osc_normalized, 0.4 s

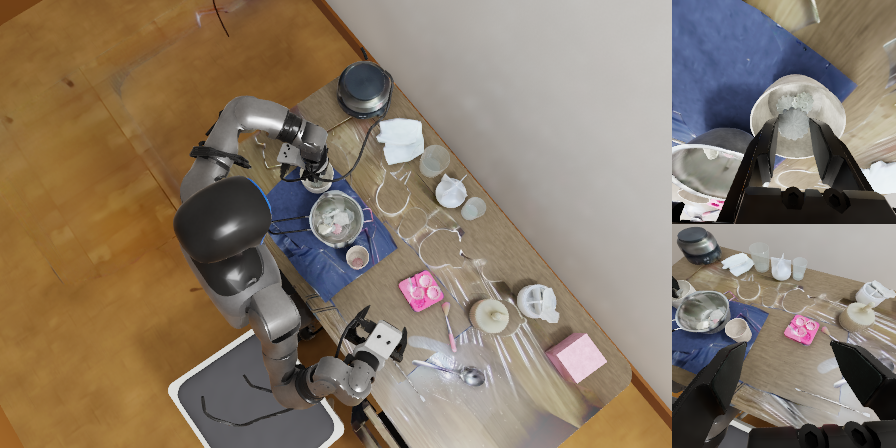R 163 -273 205, 75 32 -58, 37 -93 -3, 82. L 258 112 57, -2 -1 -100, 81 58 -2, 30. Camera 81 -214 1182, 12 17 -98, 80 -60 0

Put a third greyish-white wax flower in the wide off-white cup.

[0.000, 0.000, 0.000, 0.000, 0.000, 0.000, -1.00, -0.001, -0.002, -0.025, -0.008, 0.002, -0.004, -0.04]
